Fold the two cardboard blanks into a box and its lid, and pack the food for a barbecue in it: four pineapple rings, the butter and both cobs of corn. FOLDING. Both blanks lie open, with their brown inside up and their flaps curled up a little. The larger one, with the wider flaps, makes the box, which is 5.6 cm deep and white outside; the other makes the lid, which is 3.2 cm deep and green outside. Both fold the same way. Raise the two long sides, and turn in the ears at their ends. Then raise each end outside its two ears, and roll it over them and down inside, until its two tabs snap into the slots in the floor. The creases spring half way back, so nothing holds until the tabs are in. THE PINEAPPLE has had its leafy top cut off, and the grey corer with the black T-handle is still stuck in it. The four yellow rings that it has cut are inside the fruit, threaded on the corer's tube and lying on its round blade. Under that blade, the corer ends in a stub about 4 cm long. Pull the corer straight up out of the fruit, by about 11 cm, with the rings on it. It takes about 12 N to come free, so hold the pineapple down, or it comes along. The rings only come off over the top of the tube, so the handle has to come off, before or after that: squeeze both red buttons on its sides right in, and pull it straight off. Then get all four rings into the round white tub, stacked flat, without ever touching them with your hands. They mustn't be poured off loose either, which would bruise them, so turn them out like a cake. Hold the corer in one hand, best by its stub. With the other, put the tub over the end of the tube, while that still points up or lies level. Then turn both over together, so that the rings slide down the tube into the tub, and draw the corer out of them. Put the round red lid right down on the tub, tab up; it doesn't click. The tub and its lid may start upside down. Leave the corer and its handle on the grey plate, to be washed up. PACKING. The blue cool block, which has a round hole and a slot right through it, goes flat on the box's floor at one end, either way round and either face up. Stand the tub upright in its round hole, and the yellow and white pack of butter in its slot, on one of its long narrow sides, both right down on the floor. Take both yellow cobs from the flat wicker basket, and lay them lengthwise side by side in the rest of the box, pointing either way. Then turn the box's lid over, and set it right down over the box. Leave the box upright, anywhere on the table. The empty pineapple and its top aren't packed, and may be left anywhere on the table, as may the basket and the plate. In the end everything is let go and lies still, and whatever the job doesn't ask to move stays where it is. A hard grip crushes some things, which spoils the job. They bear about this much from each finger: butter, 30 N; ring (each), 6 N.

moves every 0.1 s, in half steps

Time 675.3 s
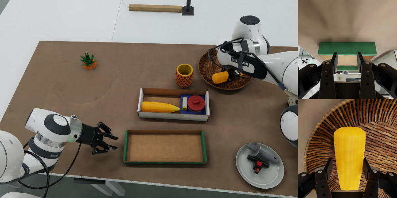C558 R583727417499600500473500596054e601625303 L452722331572570498502501600040e403593247

R501500510500500498460
R501500508500500498460
R500500504500500498460
R500500500500500498460
hold
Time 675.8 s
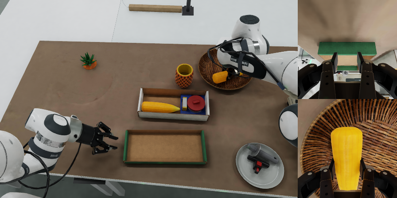C558 R583727418499600501473499596047e600625304 L452722331572570498502501600040e403593247

R500500496
R500500496
R500500496
R500500496
R500500496
R500500496
R500500496
R500500496
R500500496
R502500496
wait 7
R496454496
R491406493
R460374486500506500490
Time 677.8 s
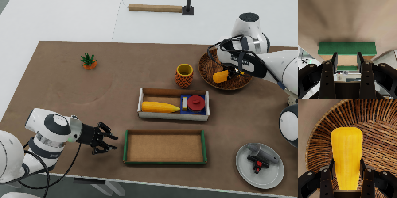C558 R583723417501600499474501596047e600624303 L452722331572570498502501600040e403593247

R430356479502510502490
R402360468502512504490
R388370461502512504490
R381386456502514504490
R377398456503516506490
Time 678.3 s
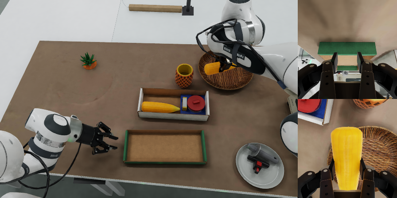C558 R566700411502600499481502598046e594616295 L452722331572570498502501600040e403593247

R387420459503516506490
R396438464503514506490
R406450469503514506490
R434464481501510506490
R432472481501510506490
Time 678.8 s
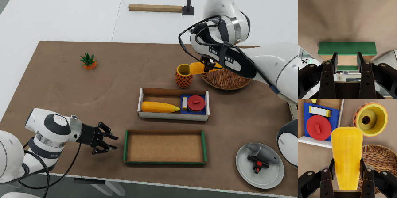C558 R550691404502600499489501599046e589613291 L452722331572570498502501600040e403593247

R425478477503512506490
R411480473503512506490
R425480477503510506490
R423488476503510506490
R423496476503510506490
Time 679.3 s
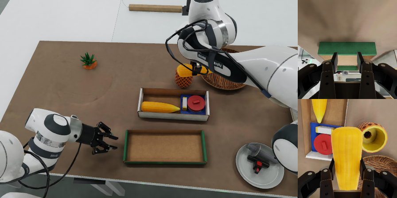C558 R537690399502600499495501600046e585613290 L452722331572570498502501600040e403593247

R415502470502512504490
R431504477502508504490
R429518477502508504490
R430530479502508504490
R422540480502510504490
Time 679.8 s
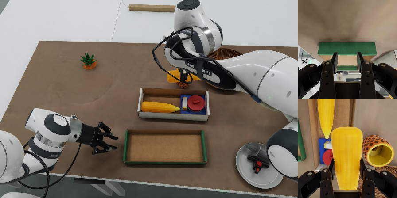C558 R523693392502600498503502600046e581613289 L452722331572570498502501600040e403593247

R435532489504508504490
R433538493507508505490
R433544493507508505490
R431550493509508505490
R439544496508506503490
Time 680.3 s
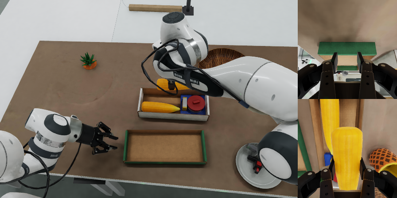C558 R512701388501600497508503600046e577616290 L452722331572570498502501600040e403593247

R445540497508504503490
R452532499508504503490
R456528502506504503490
R462522504507504505490
R465518508509502505490
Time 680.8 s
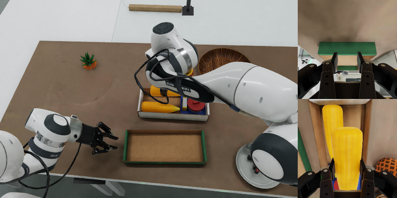C558 R505707385502600497512503599046e574618291 L452722331572570498502501600040e403593247

R469514509509502505490
R471512509508502503490
R473512507508502503490
R473512509508500503490
R473512509507500505490
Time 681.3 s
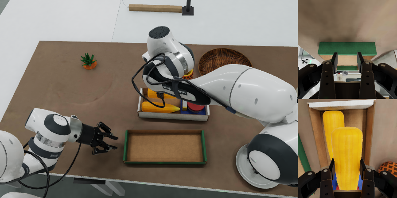C558 R502710384502600497513503599046e572619291 L452722331572570498502501600040e403593247

R477508510507500505490
R481504512507500505490
R483500514507500505490
R483498514509500505490
R483498514509498505490
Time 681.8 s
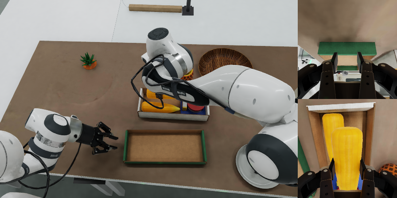C558 R501711384501600498514502599046e572619291 L452722331572570498502501600040e403593247

R487500509506498503490
R494502505
hold
hold
hold
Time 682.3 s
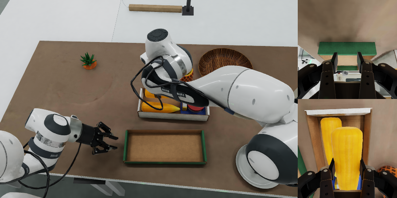C558 R499711385500600500513500599046e572619291 L452722331572570498502501600040e403593247

hold
hold
hold
hold
hold
hold
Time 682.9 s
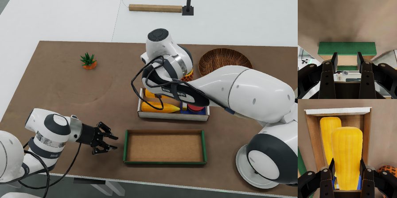C558 R499711385500600500513500599046e572620291 L452722331572570498502501600040e403593247

hold
R500524500
R500548504
R500546504
R495548509
R487544513
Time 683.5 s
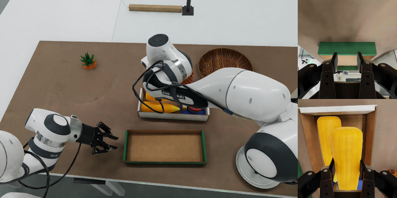C558 R499718385500600500513500599046e571621293 L452722331572570498502501600040e403593247

R486540518
R486536520
R488532521
R490528521
R492524521
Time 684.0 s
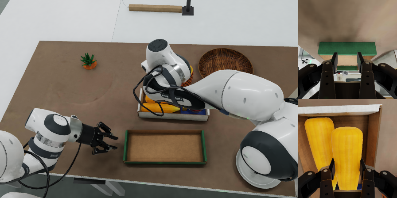C558 R499724386500600500512500599046e571624294 L452722331572570498503501600040e403593247

R492518521
R494518519
R496518519
R496520519
R498520516
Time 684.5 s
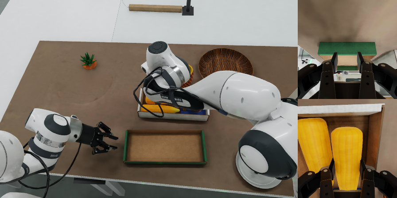C558 R499727386500600500512500599046e570625296 L452722331572570498503501600040e403593247

R498516516
R498510516
R497506514
R497502514
R495502515
R495502515
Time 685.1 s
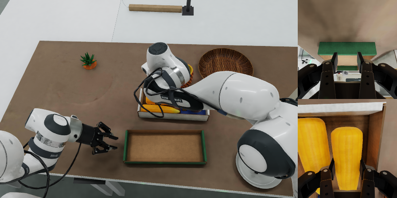C558 R499728387500600500513500599046e570626296 L452722331572570498503501600040e403593247

R495502515
R495502511
R496502504
hold
hold
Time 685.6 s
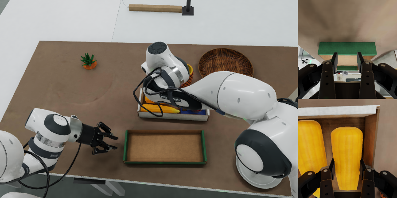C558 R498729389500600501513499599046e569627297 L452722331572570498503501600040e403593247

hold
R504498498
R504498498
R504500498
R504500498
R502498498
R502498498
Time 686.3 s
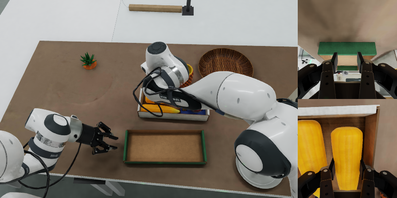C558 R498729389500600501513499599046e569627297 L452722331572570498503501600040e403593247

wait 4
R500496498
R500496498
R500494500
R500492500500500500514
R500492500500500500506
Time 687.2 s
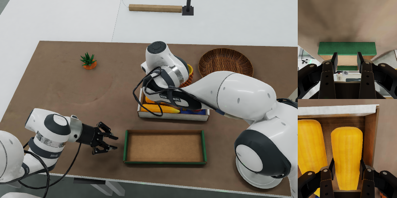C558 R498728389500600500513500599048e569627297 L452722331572570498503501600040e403593247

R500494500500500500506
R498494500
R500448496500502502500
R503402494500506502500
R514392480499522506500
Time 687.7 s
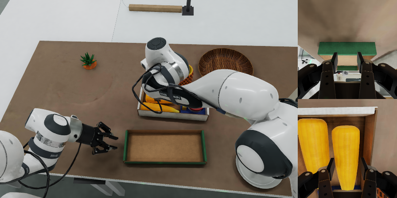C558 R499724390501600501514499599052e569627296 L452722331572570498503501600040e403593247

R523398466495536513500
R531422453493546515494
R543444443491552515494
R550456439491554515494
R550458437494556517500
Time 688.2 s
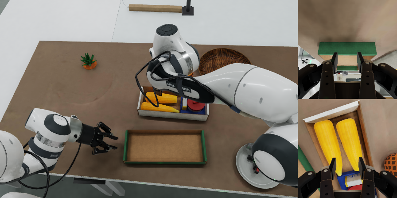C558 R502707385493600498543504590046e575616289 L452722331572570498503501600040e403593247

R550460437496556517494
R550460439496556517494
R550464437496556517494
R548466439494556517500
R548470441494556517500
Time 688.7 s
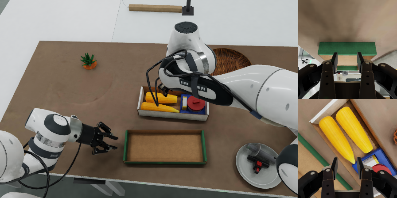C558 R509699377484599497571513569040e581606279 L452722331572570498503501600040e403593247

R548474441494558517500
R548478443492558519500
R548482443492556517500
R548486443490556517500
R548488443490556517500
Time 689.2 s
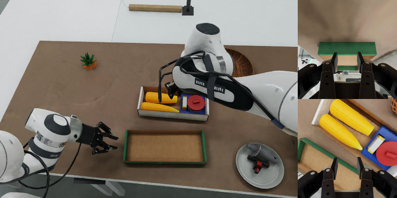C558 R515695370475597497588524540040e587600269 L452722331572570498503501600040e403593247

R547492445490556517500
R547494445488558517500
R549498445487558515500
R549500445487556515500
R549504447485556516500
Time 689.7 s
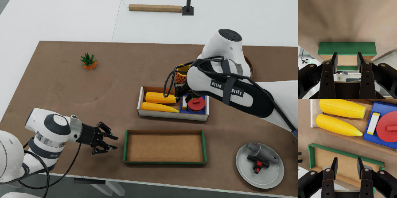C558 R522693362465594497594535505040e592596260 L452722331572570498503501600040e403593247

R549506447485556516500
R549510447484556516500
R549514447484556516500
R549516449481556514500
R549520449481556514500
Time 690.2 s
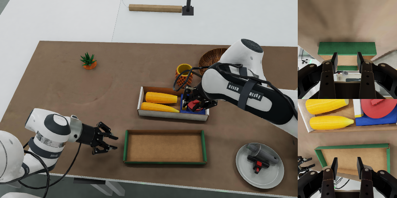C558 R528694354456590496586541470040e596594251 L452722331572570498503501600040e403593247

R549524449479556514500
R549526449479556514500
R551530451477554514500
R551532451477554514500
R551536451477554512500
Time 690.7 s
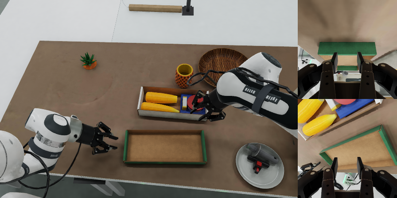C558 R534698347447585496568540439040e599593245 L452722331572570498503501600040e403593247

R551540451475554513500
R549542451473554513500
R549546451473554513500
R551550453471552511500
R551554453471552511500
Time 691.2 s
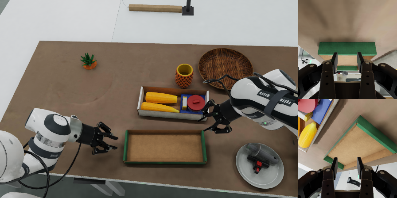C558 R541706340439579496544530415040e601592242 L452722331572570498503501600040e403593247

R551556453469552511500
R549558453469550511500
R548556453471548509500
R544552457473544509500
R539544464477538506500
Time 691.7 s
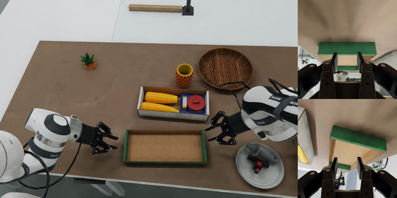C558 R547714333432574497520515403040e602592242 L452722331572570498503501600040e403593247

R529532473484528504500
R526528477488524503500
R522526480488522503500
R524528479488520503500
R524528481490520501500
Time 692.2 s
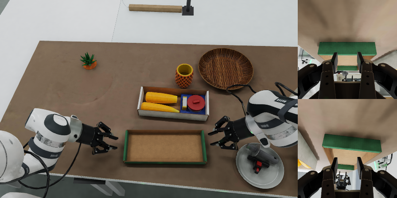C558 R550718330429571499508506400040e603592242 L452722331572570498503501600040e403593247

R524528481490520501500
R522528482488518501500
R522528482488518501500
R520524484492516501500
R517520486494512501500
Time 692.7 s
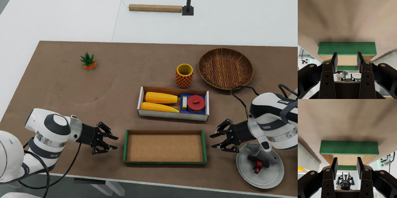C558 R551720329428570500501501400040e603592243 L452722331572570498503501600040e403593247

R515516488496510500500
R513512489498508498500
R513512489498508498500
R513512489498508498500
R511510491500506498500
R510506495
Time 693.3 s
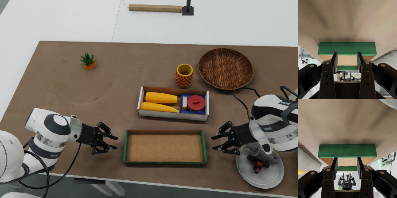C558 R552722327428569500498498400040e603592243 L452722331572570498503501600040e403593247

R504502498
hold
hold
R498496500
hold
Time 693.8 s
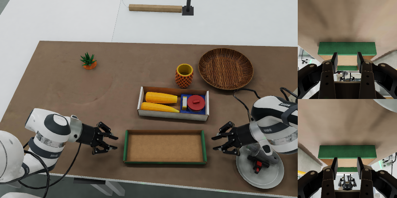C558 R553722327429570502497499400040e603592242 L452722331572570498503501600040e403593247

hold
hold
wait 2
R494516501 L506512499
R488530501 L514526501
R482542500 L518538500
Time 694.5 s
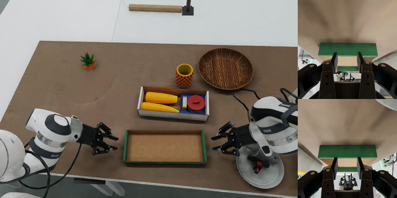C558 R552722327429570503496500400040e603592241 L452723330572570497502501600040e403593248

R480548500 L522542504
R482546502 L521538504
R480536504 L523528506
R477524506 L525518508
R481516510 L521510508
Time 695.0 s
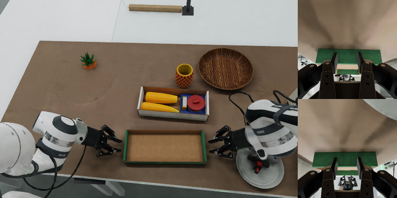C558 R550728326429570502496499400040e601593246 L456729330572570496503503600040e406592255

R477512512 L521506508
R477510514 L521504506506500499500
R477510514 L519504506506500499500
R475510515 L521504504
R475512515 L523506506
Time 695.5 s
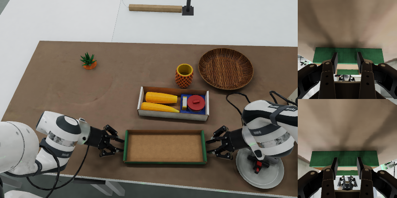C558 R547728326429570503496499400040e600593247 L458729330571570496503502600040e406592256

R477512514 L521506506
R481512514 L517506504
R481510514 L514504503
R483510514 L514502503
R481510512 L514502503
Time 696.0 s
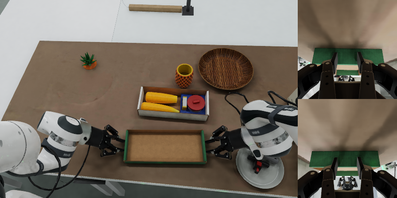C558 R547729326429570503496500400040e600593248 L459730330571570497502502600040e407592257

R483508512 L514502503
R485506508 L516500498
R484502504 L516500496
R484500500 L516498496
R484496500 L516498496
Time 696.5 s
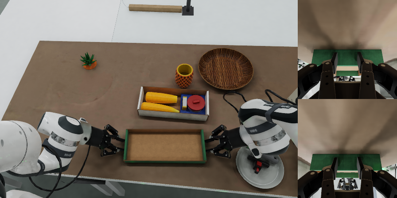C558 R547730328430571503497500400040e599593250 L459730331571571498502500600040e407592257

R484496498 L516498494
R484496498 L516498494
R484472498499498508500 L516474494499500492500
R484448498499498510500 L516450494499502490500
R482422502506498518500 L514424501506502483500
R480400502510496523500 L514404503512504477500
R477396506525492528500 L511400507523508470500
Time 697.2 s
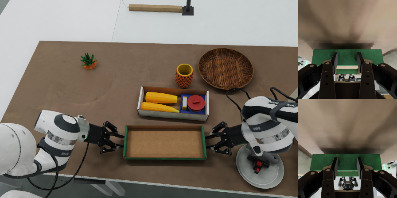C558 R547725331427568506496504400040e601593247 L459724334574568502502495600040e405593253

R473398507535490531500 L509404509533512467500
R471408507542490534500 L507414507541514464500
R472416505546490534500 L507422507544516461500
R474422503548488533500 L511428507546516461500
R476424504548486533500 L511432511547516463500
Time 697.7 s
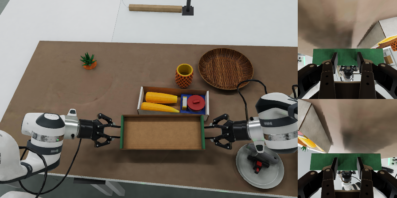C558 R544713337417553519498531405040e603592242 L457712340585552512505469595040e401593248

R476424504550484533500 L511432513547518463500
R477426506549482531500 L512434517549520465500
R477430506549480531500 L512438521547522465500
R479436508549480529500 L513446525547524467500
R479442512549478527500 L515452527547526469500
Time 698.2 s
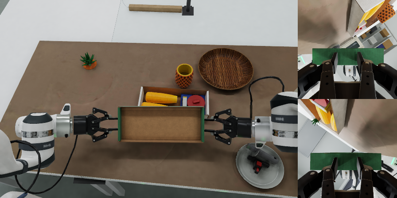C558 R543702341409532525498559419040e604593244 L456701345594530516505441581040e399593253

R478446516549476525500 L513458529545528471500
R478450520547472523500 L515462529545530471500
R478452520547470523500 L515464529546530473500
R480458520548470521500 L517470528546532475500
R482462518548468517500 L517472528546532477500
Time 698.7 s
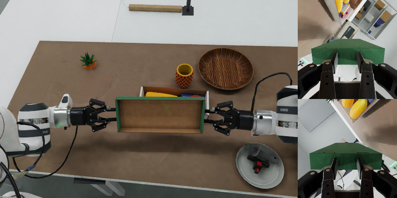C558 R542695346404514522498579439040e604594253 L456694351599514509505421561040e402593268

R484466516548466515500 L517476528546534479500
R485468512548464513500 L519480526544534481500
R487470509547462509500 L519484524545536483500
R487474509547460507500 L518486522545536485500
R489476509547460505500 L518490520547538487500
